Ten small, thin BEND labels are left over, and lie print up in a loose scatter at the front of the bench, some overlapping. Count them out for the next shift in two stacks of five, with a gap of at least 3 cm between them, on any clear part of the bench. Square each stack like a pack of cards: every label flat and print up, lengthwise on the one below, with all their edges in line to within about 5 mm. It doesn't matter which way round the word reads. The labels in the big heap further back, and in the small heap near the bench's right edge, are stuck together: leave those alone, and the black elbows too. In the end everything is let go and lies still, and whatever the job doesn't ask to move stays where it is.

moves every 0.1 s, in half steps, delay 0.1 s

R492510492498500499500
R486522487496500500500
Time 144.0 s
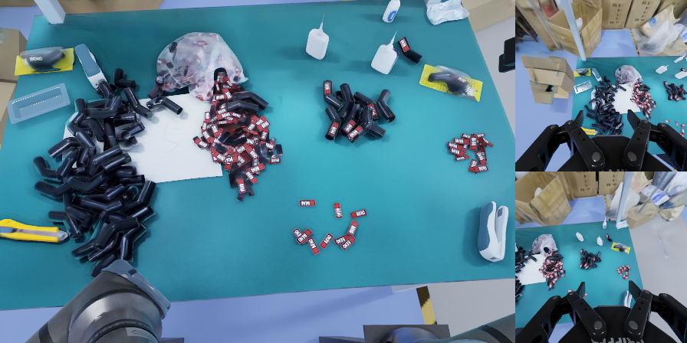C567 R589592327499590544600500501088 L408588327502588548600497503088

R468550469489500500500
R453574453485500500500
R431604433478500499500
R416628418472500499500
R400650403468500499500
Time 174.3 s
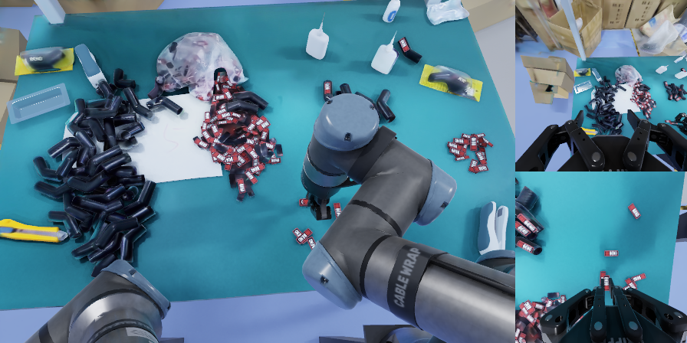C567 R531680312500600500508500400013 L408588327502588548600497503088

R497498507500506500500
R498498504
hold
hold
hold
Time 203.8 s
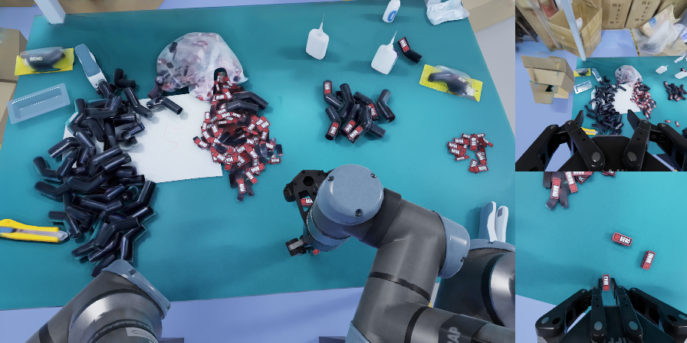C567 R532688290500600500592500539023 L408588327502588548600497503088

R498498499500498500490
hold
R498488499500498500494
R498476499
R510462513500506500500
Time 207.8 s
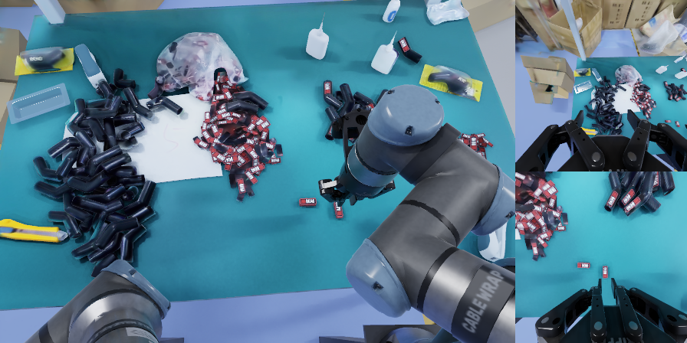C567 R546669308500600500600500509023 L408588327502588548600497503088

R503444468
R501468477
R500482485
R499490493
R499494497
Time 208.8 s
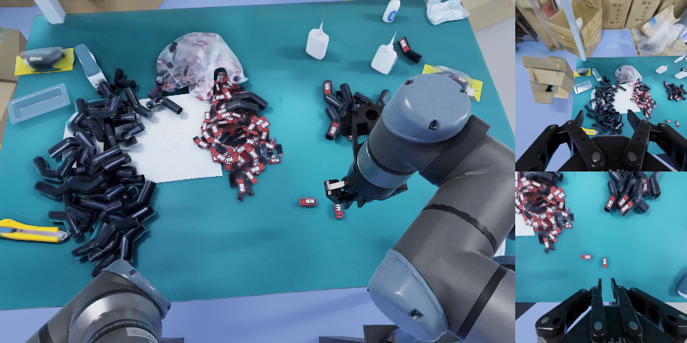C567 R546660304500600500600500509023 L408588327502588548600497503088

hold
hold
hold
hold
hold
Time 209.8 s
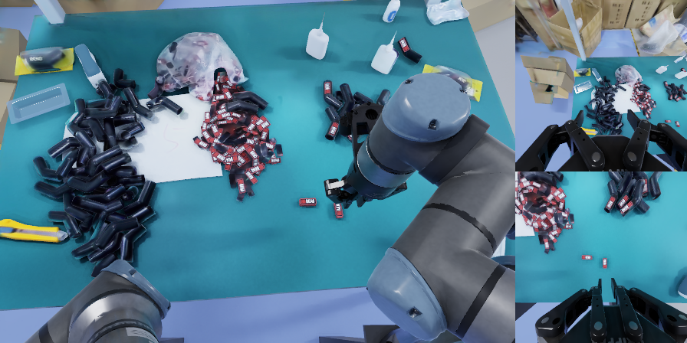C567 R546660304500600500600500509023 L408588327502588548600497503088

done
